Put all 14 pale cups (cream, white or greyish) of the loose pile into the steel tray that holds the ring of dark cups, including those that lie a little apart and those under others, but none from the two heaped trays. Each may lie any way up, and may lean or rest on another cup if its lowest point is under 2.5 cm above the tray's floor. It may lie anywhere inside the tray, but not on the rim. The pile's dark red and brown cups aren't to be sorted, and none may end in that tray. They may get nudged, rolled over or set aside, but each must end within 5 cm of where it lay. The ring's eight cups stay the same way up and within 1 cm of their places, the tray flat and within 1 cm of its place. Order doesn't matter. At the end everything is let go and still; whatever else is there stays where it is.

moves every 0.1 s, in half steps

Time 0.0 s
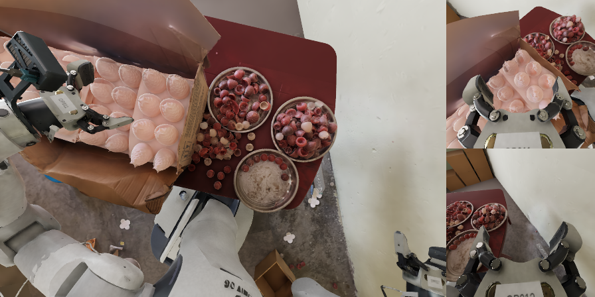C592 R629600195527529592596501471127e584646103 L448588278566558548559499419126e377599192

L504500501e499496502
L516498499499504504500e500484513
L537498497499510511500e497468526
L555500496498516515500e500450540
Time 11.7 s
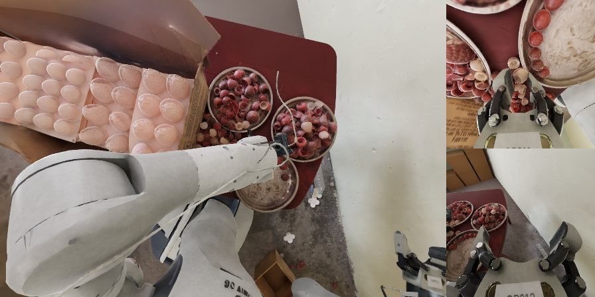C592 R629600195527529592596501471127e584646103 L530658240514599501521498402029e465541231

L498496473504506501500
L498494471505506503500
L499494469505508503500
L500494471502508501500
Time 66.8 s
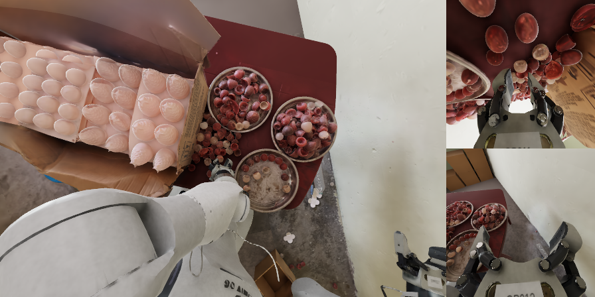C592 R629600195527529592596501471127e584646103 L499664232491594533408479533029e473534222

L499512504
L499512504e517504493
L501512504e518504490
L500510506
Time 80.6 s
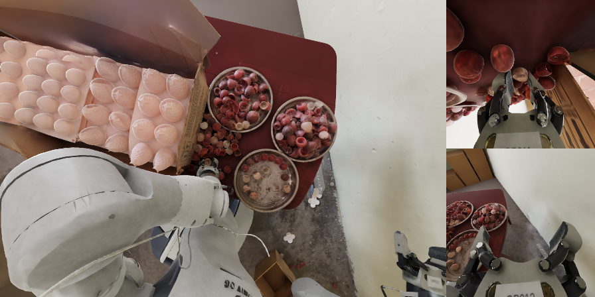C592 R629600195527529592596501471127e584646103 L486669231490594534403484516029e463541232

L507470496
L507470496
L507470496
L509470495
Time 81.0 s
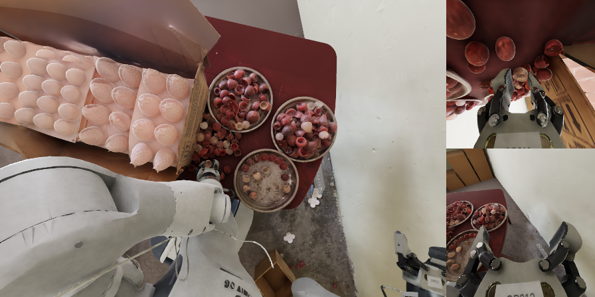C592 R629600195527529592596501471127e584646103 L487664230490594534403484516029e461536229

L510468497
L508468498
L508468498
L508470498e496466472
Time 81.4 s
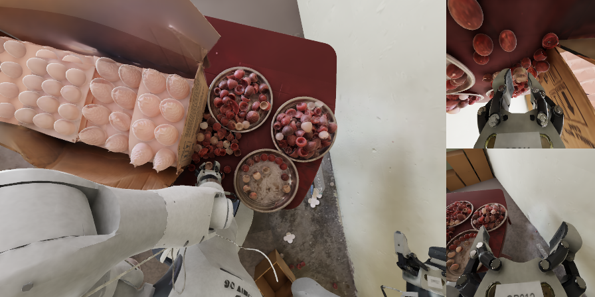C592 R629600195527529592596501471127e584646103 L488658229490594533403484516029e459532227

L510470497e499464469
L509468502
L506476500
L504488501
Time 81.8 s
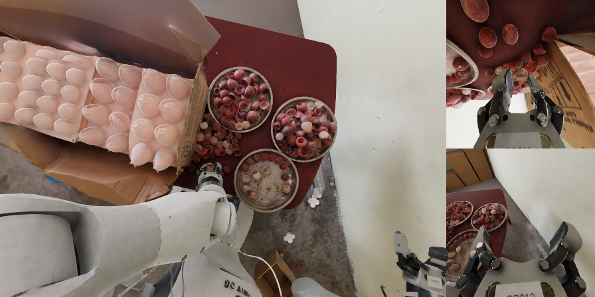C592 R629600195527529592596501471127e584646103 L490653228490594534403484517029e458527222

Le503492491
Le504494493
hold
hold
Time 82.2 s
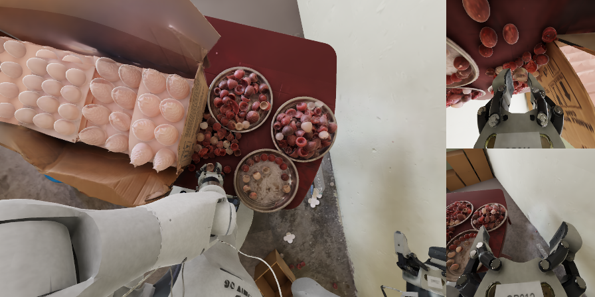C592 R629600195527529592596501471127e584646103 L490653228491594534403484517029e458526222

hold
L510498499499496496500
L524498497498490494500
L534498496498488492500
L530498497500492492500
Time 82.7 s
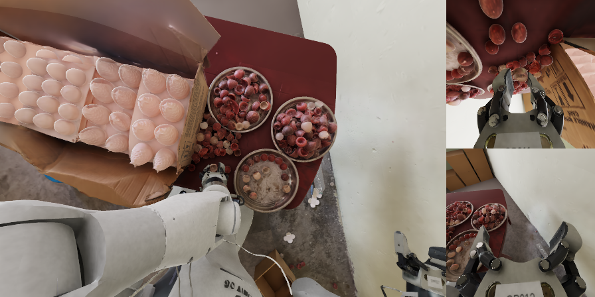C592 R629600195527529592596501471127e584646103 L494653228492594532401488510029e460526221

L528498496500490492500
L530500495498488492500e518496490
L534500496498490492500e518498490
L529498498500492492500
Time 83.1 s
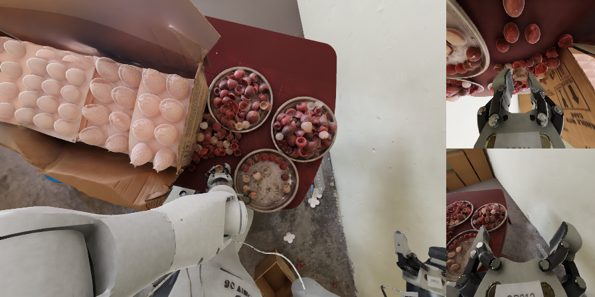C592 R629600195527529592596501471127e584646103 L499652227494595530400493503029e462526220

L530498497500490492500
L532500495498488492500
L534500496498488492500
L528500496498490492500
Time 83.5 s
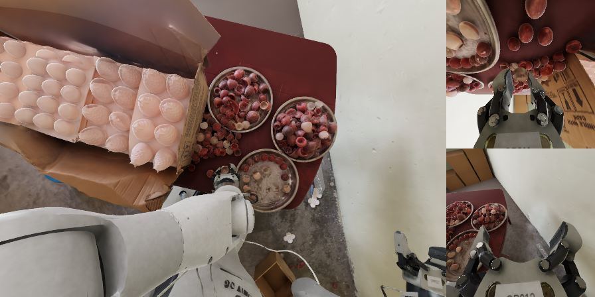C592 R629600195527529592596501471127e584646103 L504652226497596529400498494029e464527220

L530502495500492492500
L532502495500490492500
L534502494498488492500
L530500495498490492500
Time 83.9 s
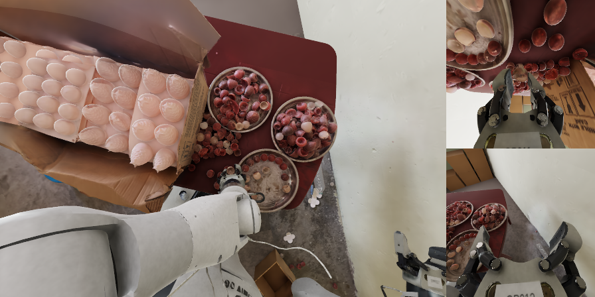C592 R629600195527529592596501471127e584646103 L509653225499596528401503487029e466528220

L530500497498490492500
L530502495498490492500
L534502496500488492500
L527502494498490494500
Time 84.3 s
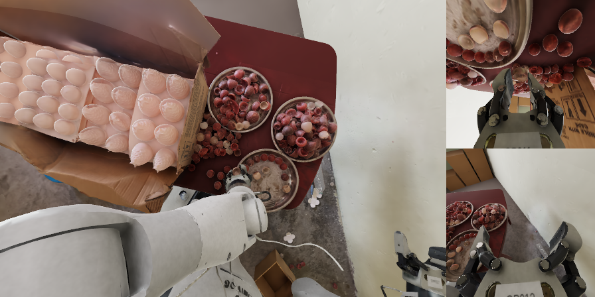C592 R629600195527529592596501471127e584646103 L515653224502596526403508478029e469529220

L530502495498492492500
L532502495498490492500
L532502495498488492500
L530502495500490492500
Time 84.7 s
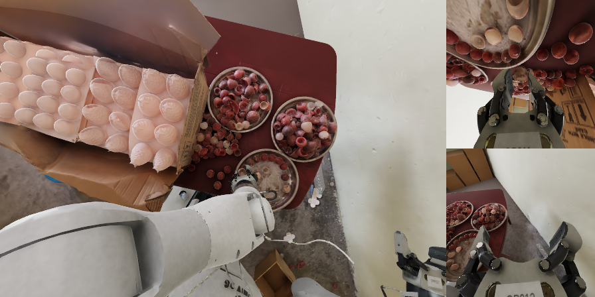C592 R629600195527529592596501471127e584646103 L520653223504597525405512472029e471530220

L528502496500490492500
L529502493498488492500
L534502494498488492500
L530502495498490492500
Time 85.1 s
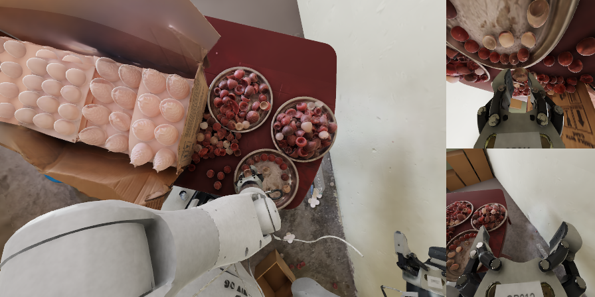C592 R629600195527529592596501471127e584646103 L526654222508597525409517463029e474532220

L529504493498490492500
L529504493498490492500
L534504494498490492500
L528504496498490492500
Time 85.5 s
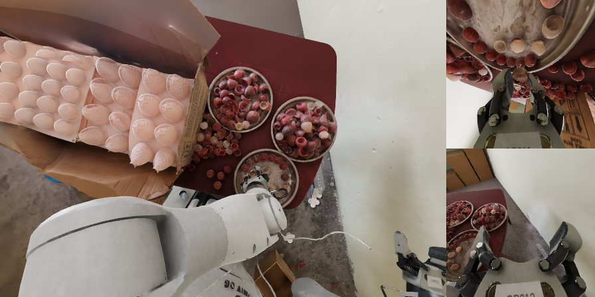C592 R629600195527529592596501471127e584646103 L532655221511596524413521456029e476534220

L527504494498490492500
L529504493498488492500
L534504494500488492500
L530504495500490494500
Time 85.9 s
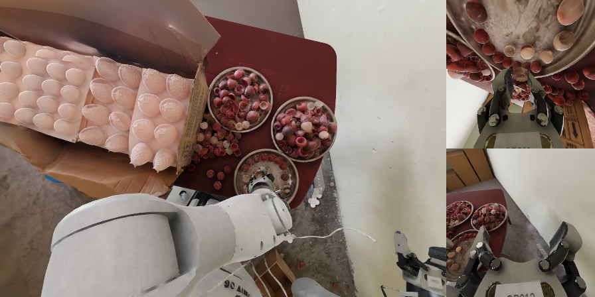C592 R629600195527529592596501471127e584646103 L537655220514596525418525449029e478536220

L527506494498490492500
L529506493498490492500
L531506493498488492500
L529504493498490492500
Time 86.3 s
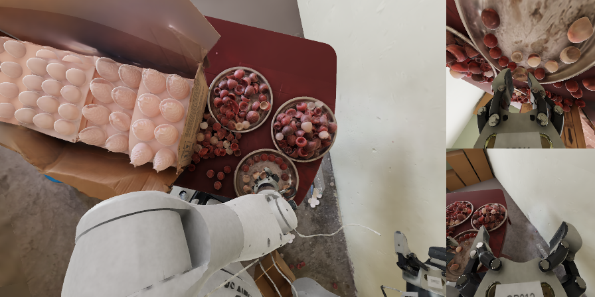C592 R629600195527529592596501471127e584646103 L542656219516596525423528443029e481538220

L527506494498490492500
L529510493498488492500
L531510493498488492500
L525508494498490492500
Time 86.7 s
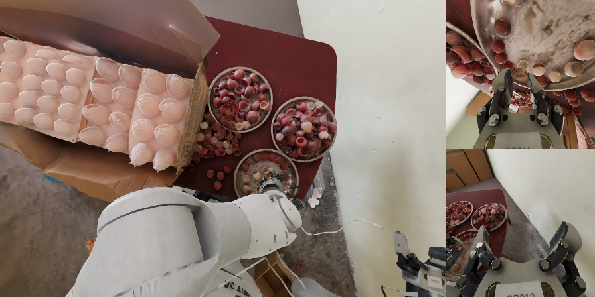C592 R629600195527529592596501471127e584646103 L548658218519595525430531436029e484542220

L525510494498490492500
L525514494498490492500
L527518494498488492500
L523516493498490492500
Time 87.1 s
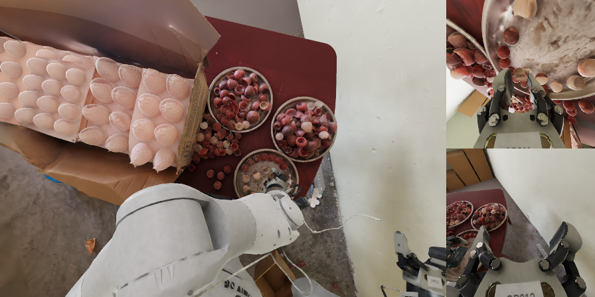C592 R629600195527529592596501471127e584646103 L552661218523594526437534430029e486545221

L519518494499496496500
L515524495
L515528495
L512524498
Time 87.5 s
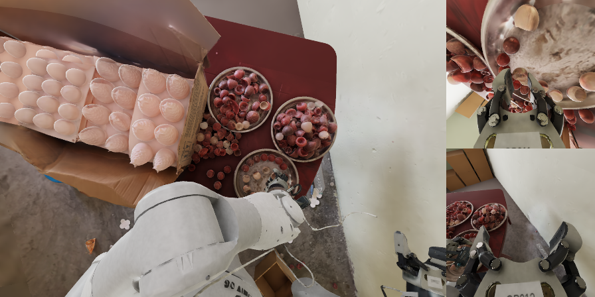C592 R629600195527529592596501471127e584646103 L555665217523594525438534430029e489549220

L508522500
L504522501
L502516499
L502506499500500500514
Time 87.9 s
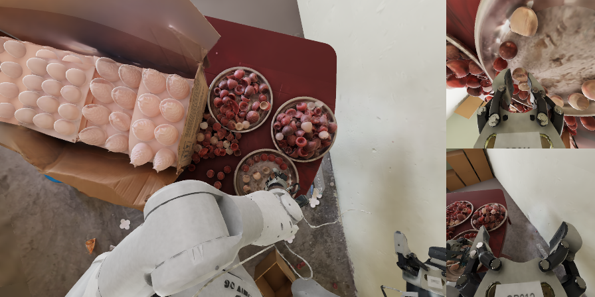C592 R629600195527529592596501471127e584646103 L556669217523594525438534429031e491552220

L502500501500500500507
hold
hold
hold
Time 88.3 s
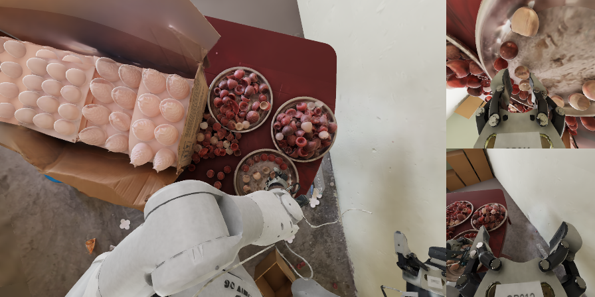C592 R629600195527529592596501471127e584646103 L556669217523594525438534429037e491551220

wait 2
L499490498
L499478496
L499468496
L499466496
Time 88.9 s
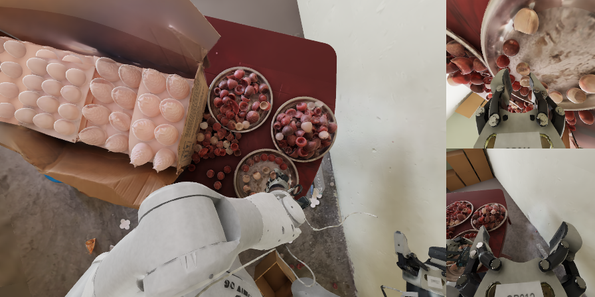C592 R629600195527529592596501471127e584646103 L555665216523594525438534430037e489549220

L497468497
L497468497
L497472497
L499482498e488496508
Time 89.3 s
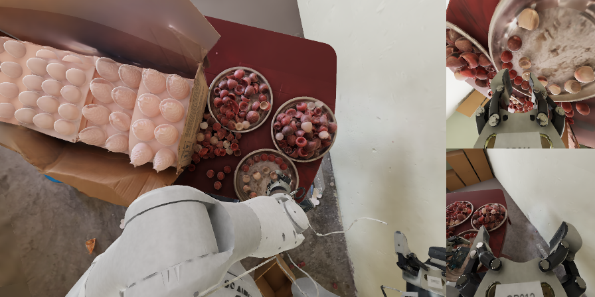C592 R629600195527529592596501471127e584646103 L555660216523594525438534430037e487546220

L499492498e492502509
hold
hold
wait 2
L482500522502494499500e486496510
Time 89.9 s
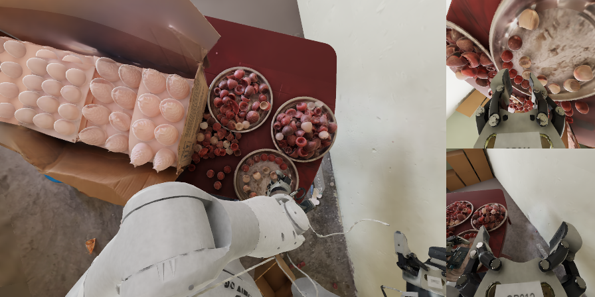C592 R629600195527529592596501471127e584646103 L554659216523594526438534429037e484545222

L429500582507482502500e450484530
L358502639510470505500e406470549
L303504651506460507500e373464555
L284510613500458508500e359470547
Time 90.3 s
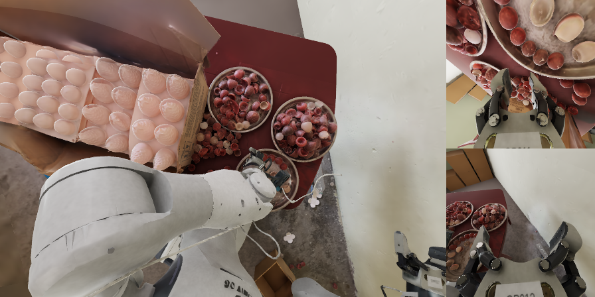C592 R629600195527529592596501471127e584646103 L526659240514593534454536419037e468541230

L310512564497464505500e374482532
L375510523497476503500e415492517
L447504504498490501500e464496505
L488500502
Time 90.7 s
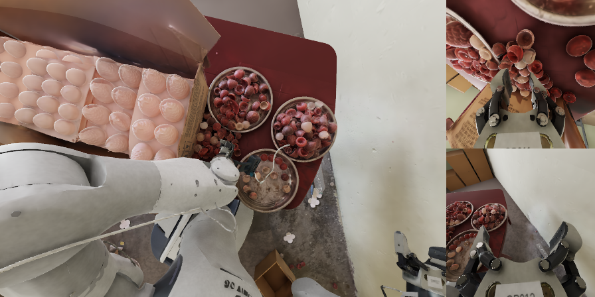C592 R629600195527529592596501471127e584646103 L505661246507594533465534413037e453539234

hold
hold
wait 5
L501508502499496498492
L501514504499492498492
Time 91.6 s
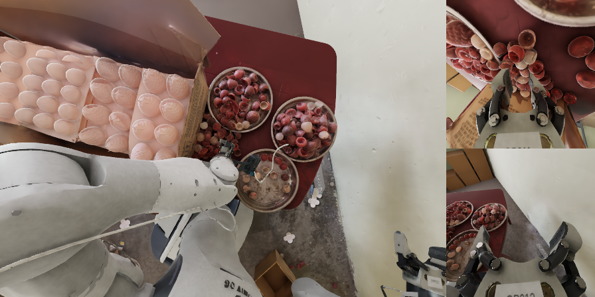C592 R629600195527529592596501471127e584646103 L505661246508594534467535412032e453540234

L499518504498492499495
L501516504498492499500
L501514504499492498500
L501512504499494498500
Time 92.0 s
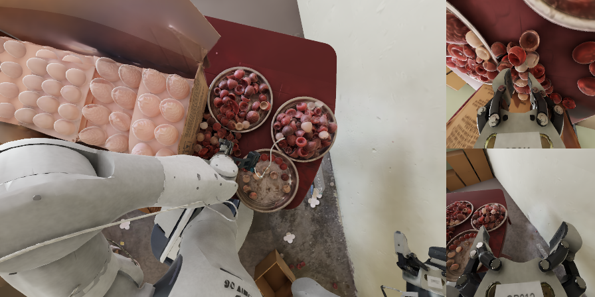C592 R629600195527529592596501471127e584646103 L505664247507594534472535410030e453542235

L502510501
L501510502499496498500
L501510502499494498500
L501512502498494499500
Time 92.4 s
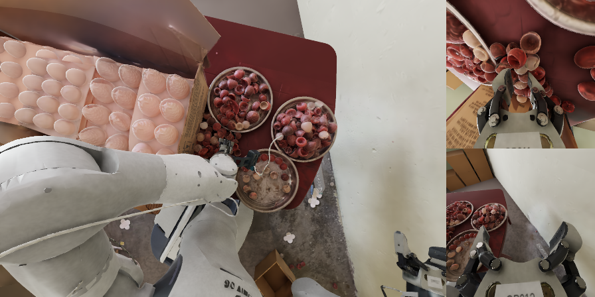C592 R629600195527529592596501471127e584646103 L505666248508594534475534410029e454544236

L501512502
L501510502499494498500
L501510502499494498500
L500512500498494499500
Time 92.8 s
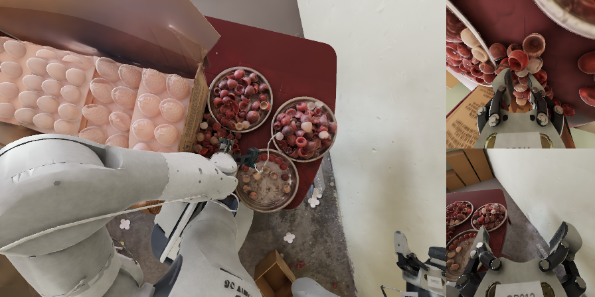C592 R629600195527529592596501471127e584646103 L505668249508594534479535409029e454545237

L500512500
L498514499498496499500
L498514499498496499500
L497510497
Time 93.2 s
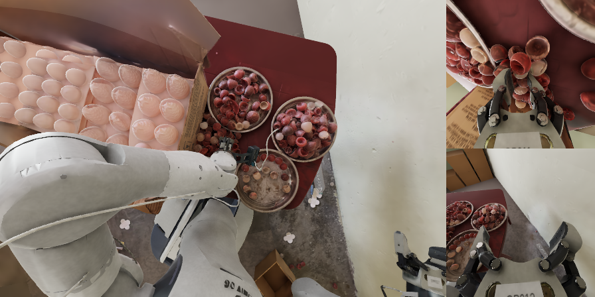C592 R629600195527529592596501471127e584646103 L506669249508594534481535408029e454547238

L496506495
L496504495
L496504495
L496504495
L496504495
L497504497
L497504497
L497504497
L497504497
L497504497
L496504495
L496502495
L497502497501500502494
L497504497501500502494
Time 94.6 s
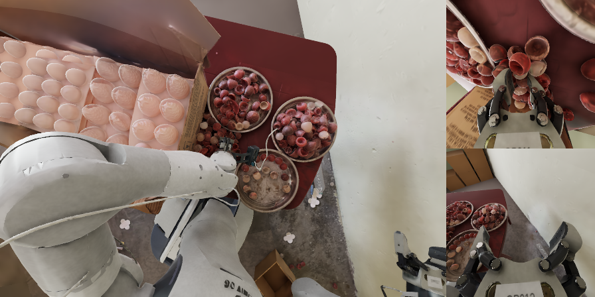C592 R629600195527529592596501471127e584646103 L505669249508594534482535408028e454547238

L499504496499500502488
L499502496498500501494
L497502497498500501494
L498492492500500500494
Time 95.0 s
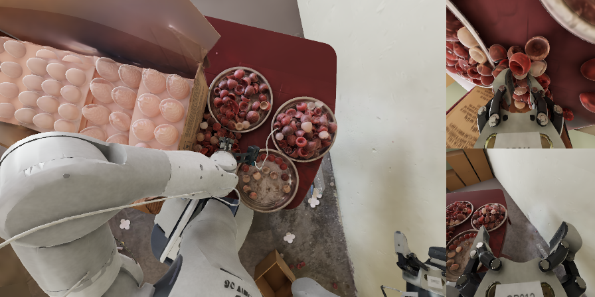C592 R629600195527529592596501471127e584646103 L505669249508594534482534408027e454547238

L499480490500500500504
L502470491
L508464498
L508466498
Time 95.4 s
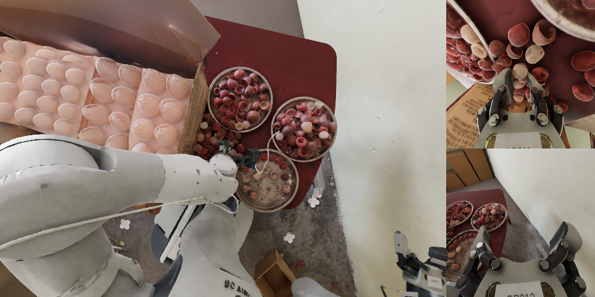C592 R629600195527529592596501471127e584646103 L504666247507594533482534408027e452544236

L508468500
L510466499
L510464499
L510464499
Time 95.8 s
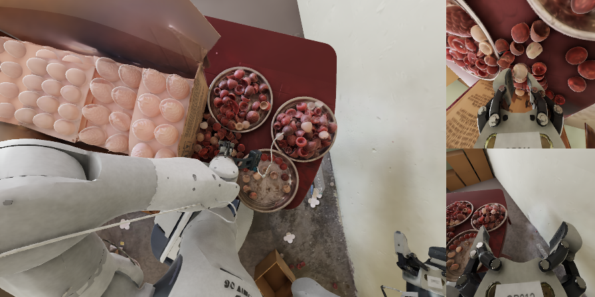C592 R629600195527529592596501471127e584646103 L505659246507594533482534408027e450540235

L508468500
L509480502
L507490502
L505494503
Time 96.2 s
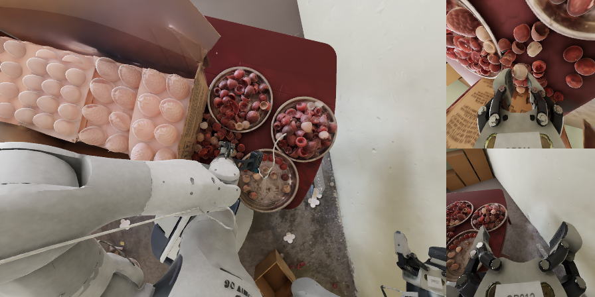C592 R629600195527529592596501471127e584646103 L506657245507594533482534408027e449539234

L506494505
L506494505
L506494505
L503496503
L503498503
hold
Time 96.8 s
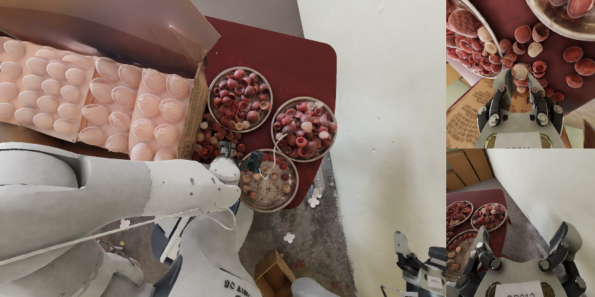C592 R629600195527529592596501471127e584646103 L506656245508594533482534408027e449539234

hold
hold
hold
L508498491497514503500
L515496481495528506500
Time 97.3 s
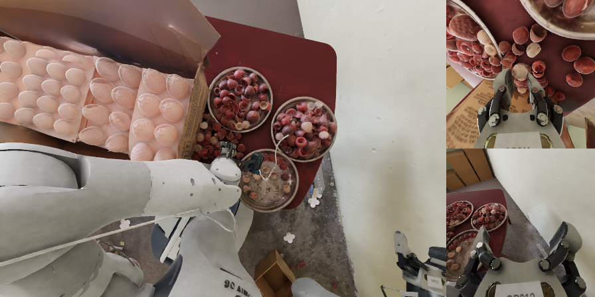C592 R629600195527529592596501471127e584646103 L507656244508595532475533409027e449538233

L514496485497520503500
L514496485497520503500
L517498480495530506500
L512496486497522503500
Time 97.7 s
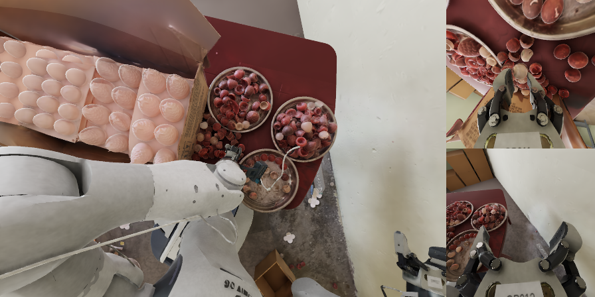C592 R629600195527529592596501471127e584646103 L510656241511596527459529413027e451537232

L512498486497520503500
L517498480495528506500
L514498483495522506500
L514496485495522504500
